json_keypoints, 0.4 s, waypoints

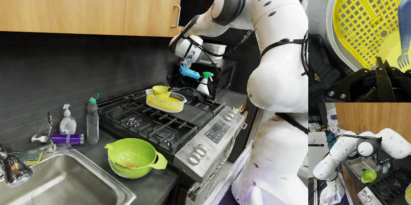R 611 -416 157, 27 16 -95, 42 87 27, 3. Camera 17 528 522, 55 -74 -38, -77 -63 11
{"arm": {"points": [579.3, -435.9, 271.3, 606.4, -426.3, 154.2, 616.1, -406.4, 160.4]}}

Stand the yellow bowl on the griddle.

{"arm": {"points": [560.0, -434.2, 312.9, 584.1, -421.5, 195.6, 592.5, -404.1, 200.9]}}
